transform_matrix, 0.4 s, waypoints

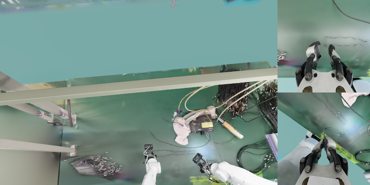R 281 -26 298, 12 26 -96, 53 -83 -16, 2. L 436 321 129, 42 -4 -90, -8 -100 0, 26. Camera 427 423 1628, 37 -6 -93, -17 -99 0
right matrix: 0.839 0.532 0.116 0.281 0.491 -0.831 0.262 -0.026 0.236 -0.163 -0.958 0.298; gripper: 0.002
left matrix: 0.902 -0.081 0.424 0.436 -0.073 -0.997 -0.035 0.321 0.426 0.001 -0.905 0.129; gripper: 0.026

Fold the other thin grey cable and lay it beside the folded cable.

right matrix: 0.881 0.457 0.124 0.277 0.413 -0.869 0.273 0.020 0.232 -0.189 -0.954 0.251; gripper: 0.000
left matrix: 0.902 -0.081 0.424 0.435 -0.073 -0.997 -0.035 0.321 0.426 0.000 -0.905 0.128
